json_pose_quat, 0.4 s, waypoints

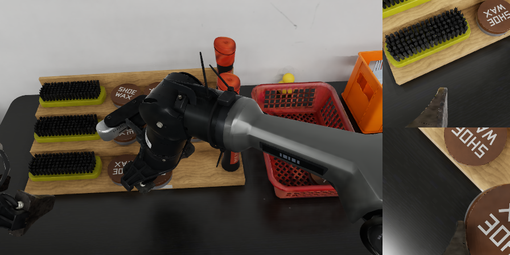R 317 108 98, 22 22 -95, 71 -71 0, 66. L 246 291 163, 56 -28 -78, -44 -90 1, 82. Camera 0 34 569, 66 2 -75, -3 -100 -4
{"right": {"position": [0.317, 0.108, 0.098], "rotation": [0.062, -0.912, -0.377, -0.146], "gripper": 0.066}, "left": {"position": [0.246, 0.291, 0.163], "rotation": [0.080, 0.918, -0.212, 0.325], "gripper": 0.082}}

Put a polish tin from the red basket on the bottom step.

{"right": {"position": [0.368, 0.108, 0.060], "rotation": [0.060, -0.913, -0.377, -0.145], "gripper": 0.055}, "left": {"gripper": 0.083}}
